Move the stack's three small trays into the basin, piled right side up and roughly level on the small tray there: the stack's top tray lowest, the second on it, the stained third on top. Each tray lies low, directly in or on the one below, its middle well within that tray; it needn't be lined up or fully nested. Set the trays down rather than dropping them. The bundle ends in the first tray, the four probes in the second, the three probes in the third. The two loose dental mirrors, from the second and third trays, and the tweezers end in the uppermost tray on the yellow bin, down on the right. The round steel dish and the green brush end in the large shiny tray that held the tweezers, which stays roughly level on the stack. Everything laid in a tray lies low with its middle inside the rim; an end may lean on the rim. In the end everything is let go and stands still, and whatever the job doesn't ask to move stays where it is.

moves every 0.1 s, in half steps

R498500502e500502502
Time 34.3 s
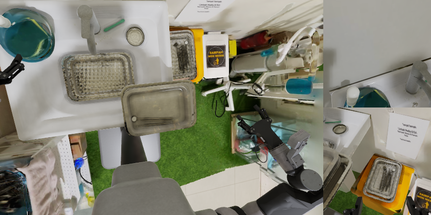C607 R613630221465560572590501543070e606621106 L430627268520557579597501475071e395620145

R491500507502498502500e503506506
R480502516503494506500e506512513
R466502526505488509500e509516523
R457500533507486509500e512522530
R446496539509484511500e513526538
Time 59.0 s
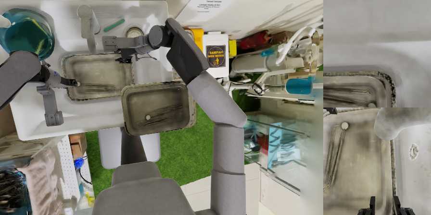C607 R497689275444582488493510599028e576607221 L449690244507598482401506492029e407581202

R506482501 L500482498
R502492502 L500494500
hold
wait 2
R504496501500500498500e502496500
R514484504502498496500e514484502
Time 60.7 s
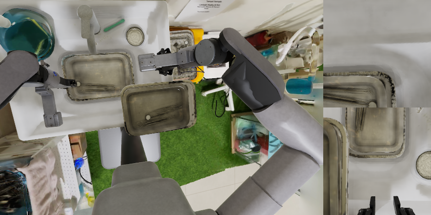C607 R535654262468595497490500600028e611573208 L449688244507598482400506492029e407580202

R568448412501502490500e568450426
R556458410501502492500e560464425
R540466412e554476428
R529476419500502498500e545486435
R521482432e533492446
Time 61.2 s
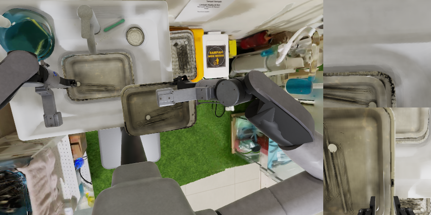C607 R546645240473596498492500600028e624565192 L449688244507598482400506492029e407580202

R513486449e523496461
R506492469e513500476
R502498488e505500491
hold
hold
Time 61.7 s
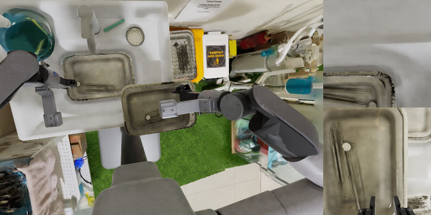C607 R547644234473596498492500600028e627565187 L449688244507598482400506492029e407580202

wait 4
R515524492499500492500e499504504
R544568471499498474500e499512510
R563598452501496462500e496520516
R549580452500494470500e498518514
R520538470498496486500e499510508
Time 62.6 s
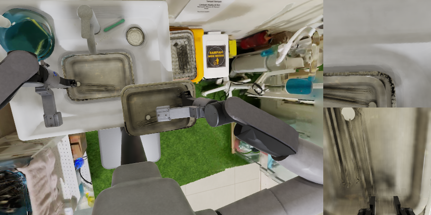C607 R558659228494600500490500600028e627568189 L449688244507598482400506492029e407580202

R501510490
hold
hold
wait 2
R510502501
R518502502
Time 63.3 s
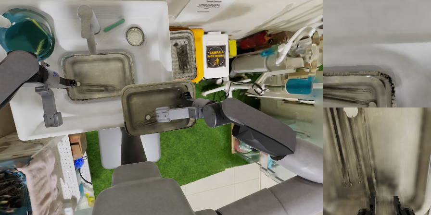C607 R559660228495600499489500599028e627568189 L449688244507598482400506492029e407580202

R526500503
R529498508
R529498510
R527500510
R525500509
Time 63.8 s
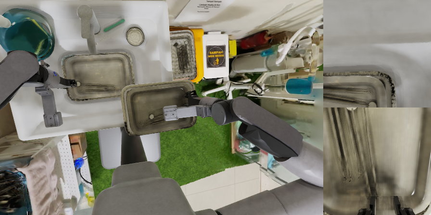C607 R565659229495600499489500599028e630569184 L449688244507598482400506492029e407580202

R521500509
R506492501499502504500
R493484493499502508500
R485480488501502510500
R481478488501500510500
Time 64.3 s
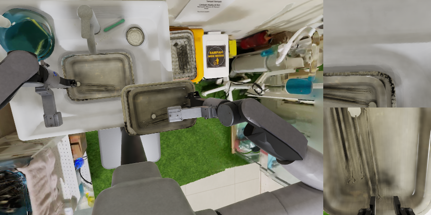C607 R565657227490599499490500600028e632570180 L449688244507598482400506492029e407580202

R481478488499500510500
R481476488501500510500
R489484493501500506500
R496494498
hold
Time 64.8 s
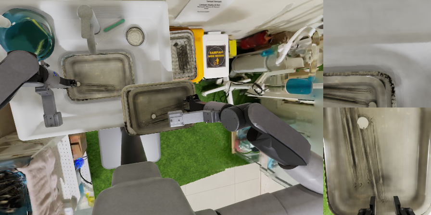C607 R562654225485599499490500600028e633571178 L449688244507598482400506492029e407580202

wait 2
R507512495501490494500e499500504
R520536482502472484500e494502513
R521544475502468482500e494502515
R511528477497482490500e497502510
R502508488496496498500
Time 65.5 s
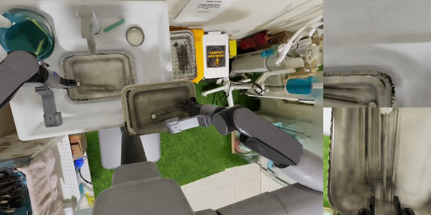C607 R565659222495600499474500597028e632571180 L449688244507598482400506492029e407580202

hold
hold
hold
hold
R490508499500500500481
R480512495500500500481
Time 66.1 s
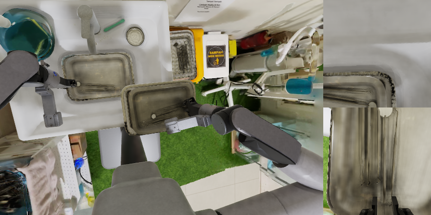C607 R564660222494600498474500597017e632572181 L449688244507598482400506492029e407580202

R477514493500500498488
R485510494
R495506495
R498508498
R498512500
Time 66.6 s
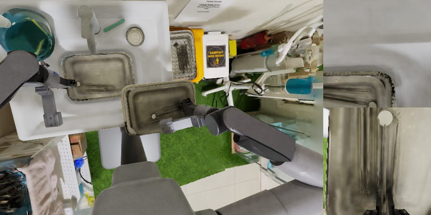C607 R562662222495600499474500597010e630571184 L449688244507598482400506492029e407580202

R500510498
R502508498
R502508498500500500491
R502510496498500500491
R503508494
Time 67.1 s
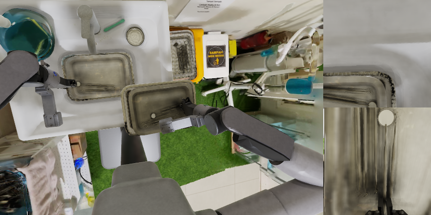C607 R561663222495600500474499597004e630571184 L449688244507598482400506492029e407580202

R503506494
R502494498
R504484501
R503474506
R502470512
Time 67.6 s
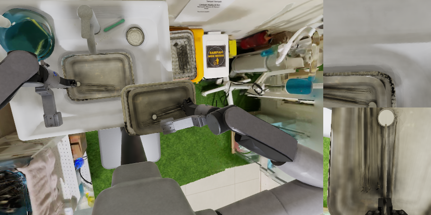C607 R562661221495600497474502597004e630571184 L449688244507598482400506492029e407580202

R502468514
R502468512
R502470512
R500470512
R501482510
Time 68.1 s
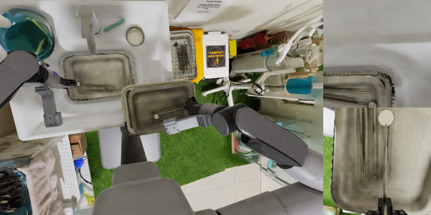C607 R562653224495600497474501597004e631569182 L449688244507598482400506492029e407580202

R501492508
R499498504
hold
R498510498
R499520494502502500497
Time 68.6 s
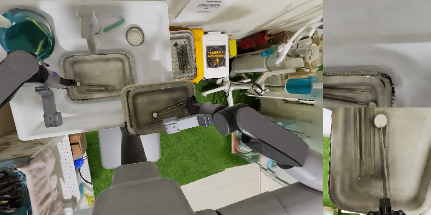C607 R562654224495600499475500597000e631569182 L449688244507598482400506492029e407580202

R500528488
R498530486
R498530486498502500500
R500500500500500500500
R500500500
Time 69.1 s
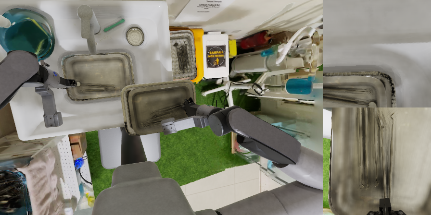C607 R562658222495600499476500597000e631570183 L449688244507598482400506492029e407580202

R499502504
R500504500
hold
hold
R489502494500500500514
R479504491500500500510
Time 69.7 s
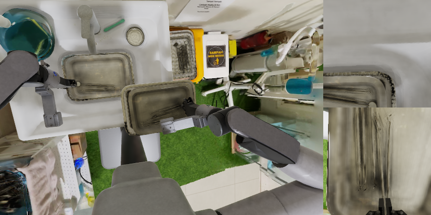C607 R560658222494600499476499597006e630570184 L449688244507598482400506492029e407580202

R471502490500496500507
R471502490
R471502490
R471502488498496498500
R483502492
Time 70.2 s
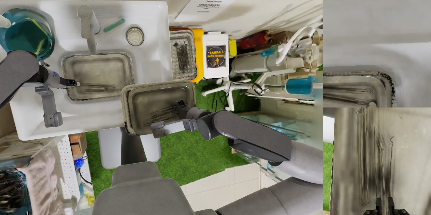C607 R554659220495600499474500597009e627569190 L449688244507598482400506492029e407580202

R483502494
R479502493
R477502491
R481502491500496500500e486486516
R483500494e486486514
